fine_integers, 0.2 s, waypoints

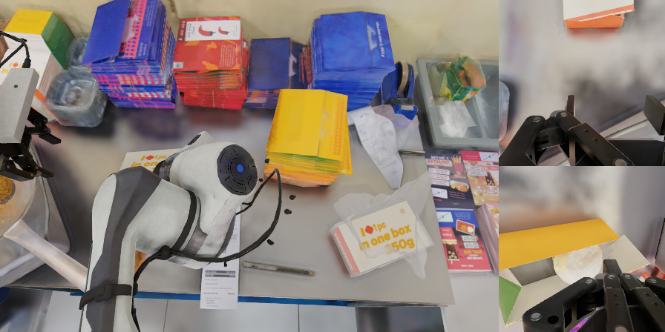R 394 223 104, 22 59 -78, -26 81 53, 0. L 422 416 152, 2 -26 -96, -100 -9 0, 72. Camera 152 3 753, 41 1 -91, 4 -100 1
39418,22261,10443,-2678,26968,8548,22,42221,41633,15206,21776,-19825,2901,7243

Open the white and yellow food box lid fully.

41602,22740,12043,-2422,27396,7376,22,42274,41654,15276,21781,-19833,2914,7211
